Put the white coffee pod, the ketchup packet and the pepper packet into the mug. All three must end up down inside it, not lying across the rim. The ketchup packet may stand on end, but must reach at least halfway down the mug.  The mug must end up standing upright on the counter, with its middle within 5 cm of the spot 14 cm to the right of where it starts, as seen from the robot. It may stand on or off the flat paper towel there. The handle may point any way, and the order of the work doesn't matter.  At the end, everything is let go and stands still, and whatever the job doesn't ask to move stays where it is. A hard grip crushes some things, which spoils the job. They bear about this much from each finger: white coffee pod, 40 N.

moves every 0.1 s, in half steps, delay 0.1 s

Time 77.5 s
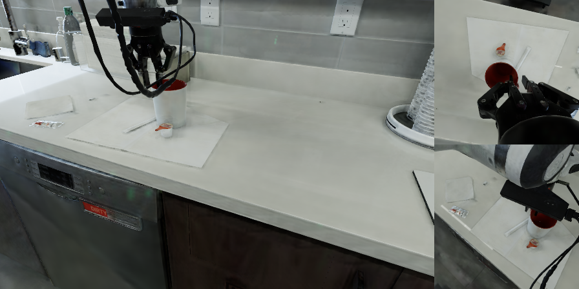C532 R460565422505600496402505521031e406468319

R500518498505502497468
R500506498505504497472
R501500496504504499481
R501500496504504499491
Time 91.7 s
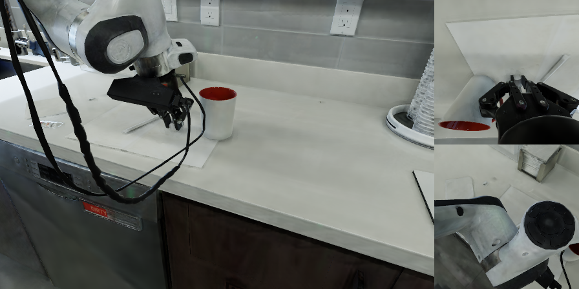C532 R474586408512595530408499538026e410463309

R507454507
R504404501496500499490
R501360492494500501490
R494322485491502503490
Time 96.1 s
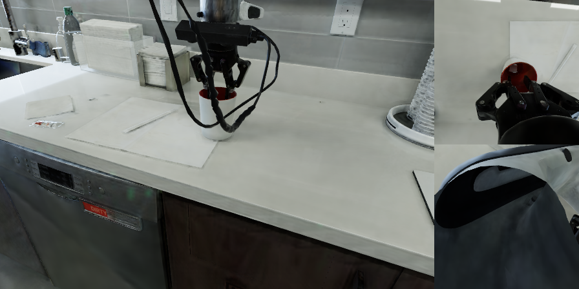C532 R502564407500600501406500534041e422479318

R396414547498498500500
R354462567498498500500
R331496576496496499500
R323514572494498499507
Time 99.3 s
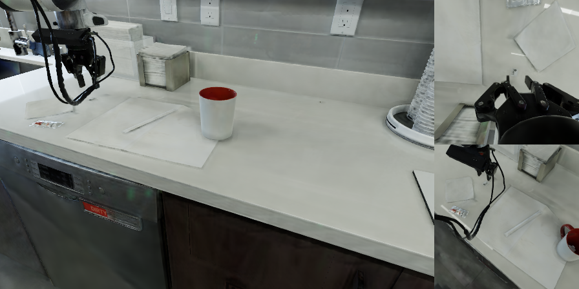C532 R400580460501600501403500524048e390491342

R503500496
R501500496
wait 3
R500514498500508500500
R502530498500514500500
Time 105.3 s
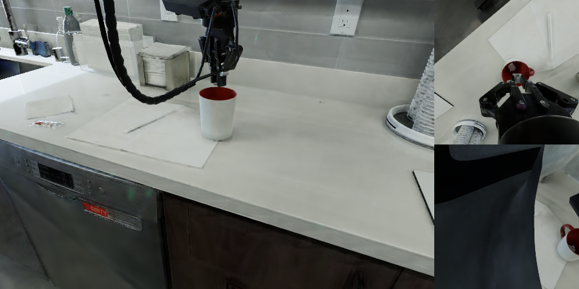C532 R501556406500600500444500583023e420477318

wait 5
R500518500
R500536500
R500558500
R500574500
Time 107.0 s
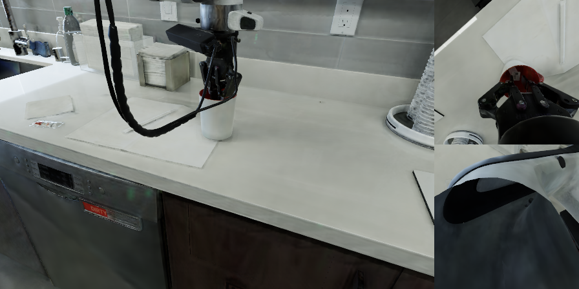C532 R501570406500600500444500583033e422480320

R496476497
R497450495
R493406495
R489368494
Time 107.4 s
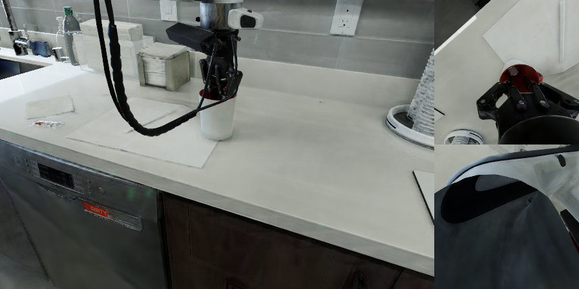C532 R502568407500600501444500583036e421480319

R438380497497512510500
R389406499493520517500
R344452505490530523500
R317488505488534526500
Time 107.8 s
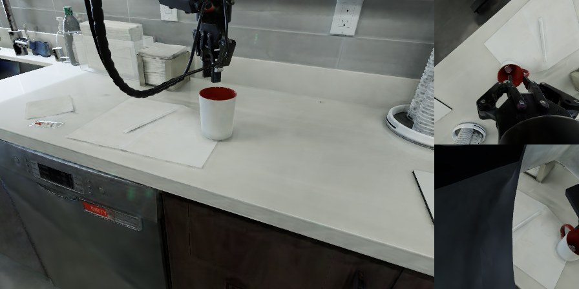C532 R494552408496600501448497585036e418475317

R304510499488538528520
R301516492488540528520
R304518485488540526517
R309518481488538526507
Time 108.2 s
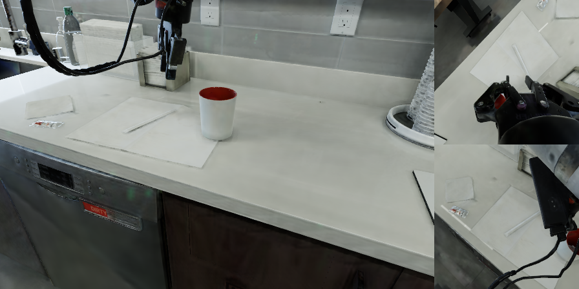C532 R467554413482598499463494593053e411469316

R312524484488538525500
R316532486490538523500
R322542489491536519500
R324550490491534519500
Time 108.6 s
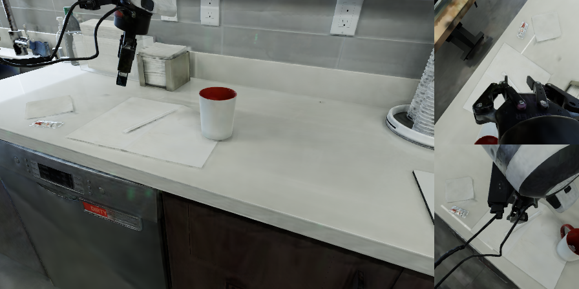C532 R439559414467594498479494598056e404464314

R330558490491534517500
R333564493491532517500
R341566492492532515500
R345566495494530515500
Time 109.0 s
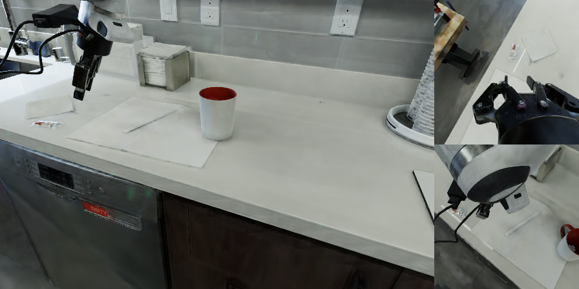C532 R412569415457590500493497600056e399461313

R371554495494526511500
R394542494495522509500
R438518495495516503500
R472502496498512502500
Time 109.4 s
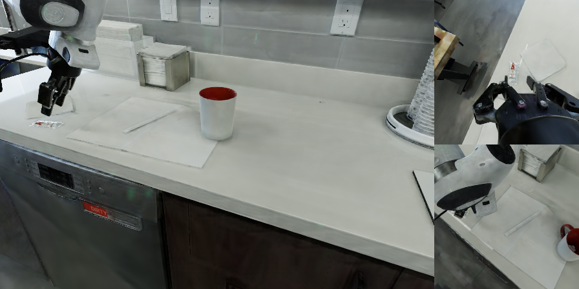C532 R391580416451587502503499600056e395461315

R494492497498510500500
R502486498498508500500
R502486498498508500500
R502486498498506500500
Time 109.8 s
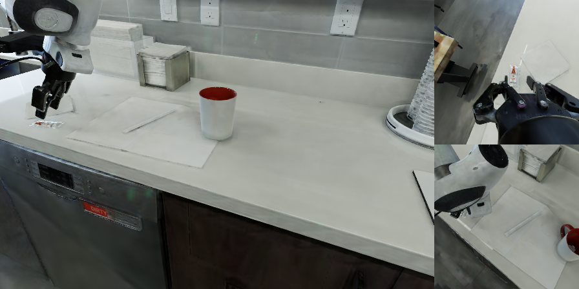C532 R389581415450587503505500600056e395461315

R502486498
R503490496
R501496496
R499500496
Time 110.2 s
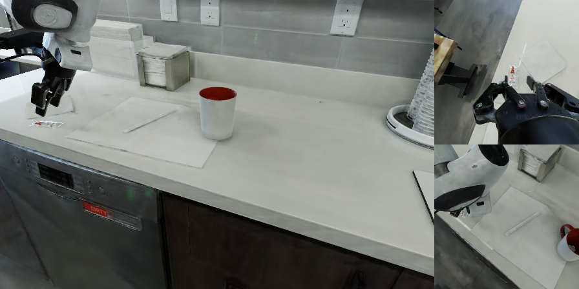C532 R390579416451587504508500600056e394460314

R497502495
R496502497
hold
hold
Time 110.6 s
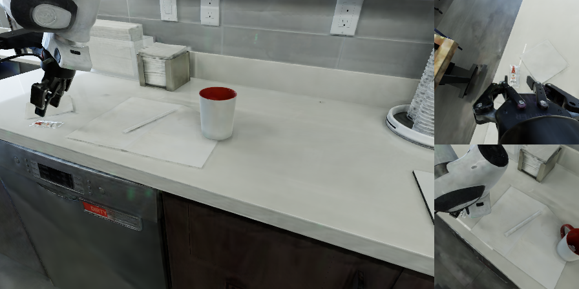C532 R390579415451587504508500600056e394460314

hold
hold
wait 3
R498516502502504500500
R498532502502508500500
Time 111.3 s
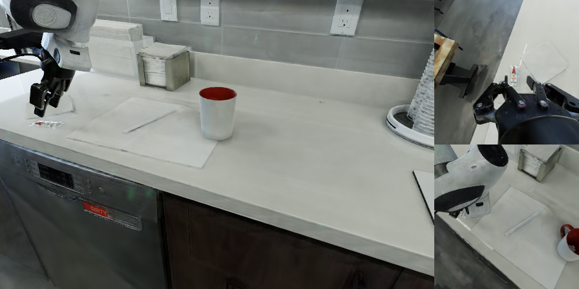C532 R389579415450587503508501600056e394460314

R498542502502506498500
R502550502
R501548506
R503544509
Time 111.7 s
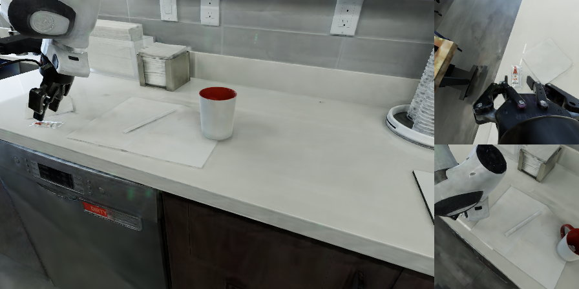C532 R389582414450587504510501599056e394460314

R502540510
R504536511
R504534511
R504532511
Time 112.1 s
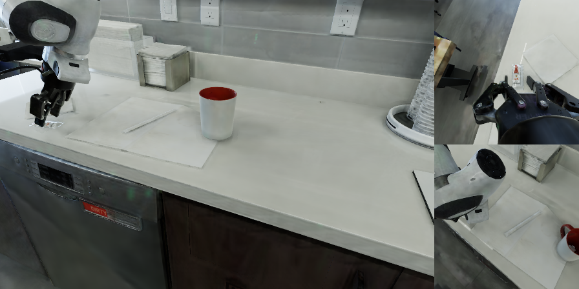C532 R389586414450587504511502599056e395461315

R502532510
R502530510
R502528510504498499460
R502524510504498499460
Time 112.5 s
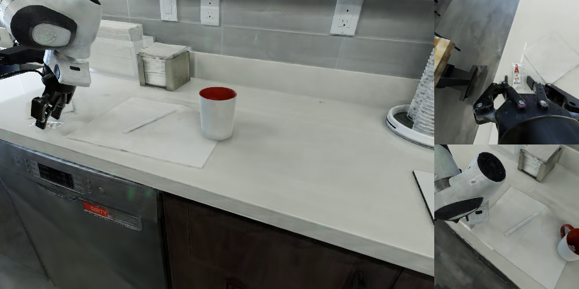C532 R389588414450587504512502599054e395462316

R502522510504498499460
R504520513506498499460
R504520513506498499464
R502520510504498499464
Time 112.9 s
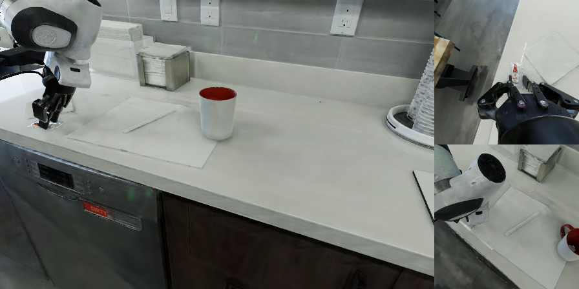C532 R389588414450587504512502599035e395462317

R503494509504498499465
R505468509
R527426506503494490490
R550386502504490484490
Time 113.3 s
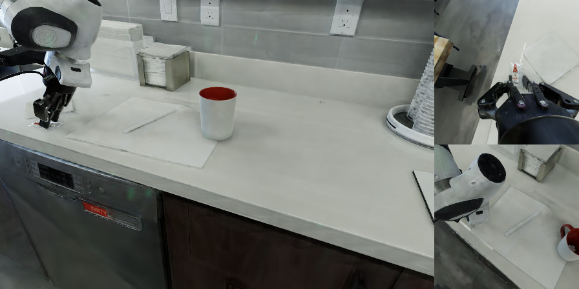C532 R389587415451587505511500599035e395462316

R586358491504484472490
R613346477501480464490
R630348469500480460490
R637356466498482457490
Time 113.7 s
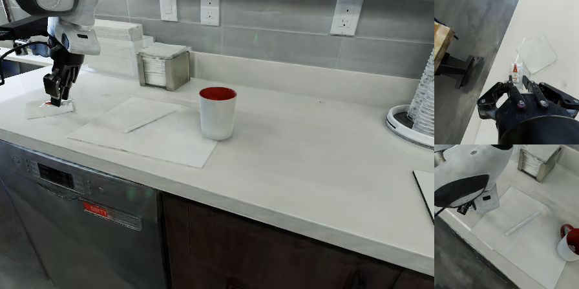C532 R401571417461592507503494600034e393458310

R645372465498482457490
R651386466499480455490
R663406466499478455490
R671422467499476455490
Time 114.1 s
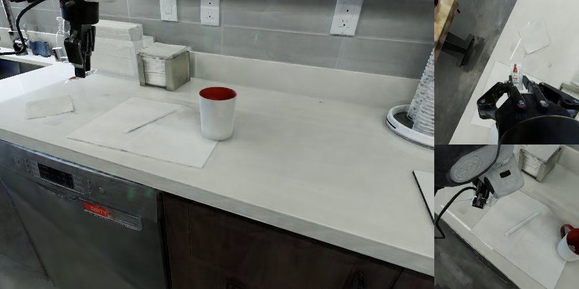C532 R422552415482598507492491599034e392453303

R679442466498478457490
R683458467500478458490
R688476472500478458490
R690488476502478458490
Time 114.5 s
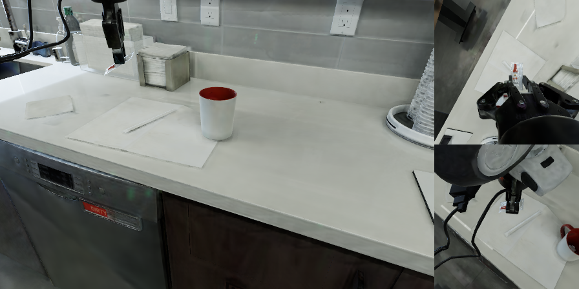C532 R448544412501600509479492597034e393453301

R689498480502478458490
R690506484500478460490
R688508486500478460490
R688506488500478460490
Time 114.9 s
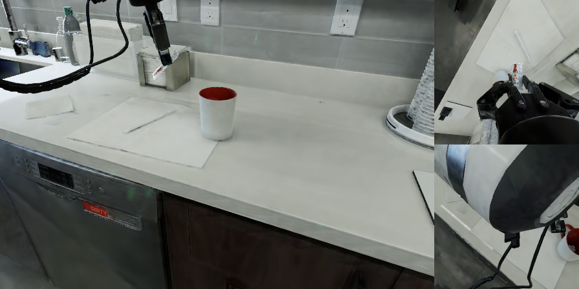C532 R475544408520597513468494595034e398454302

R663504490499482465490
R639500493499484469490
R589496497497488479490
R552494502498492488490
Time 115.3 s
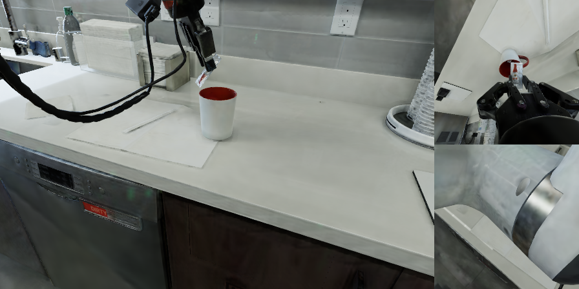C532 R497546406534593517460498592034e403457305

R526490502497496491490
R518488501497496493490
R514490498495498495490
R514492498495498495490
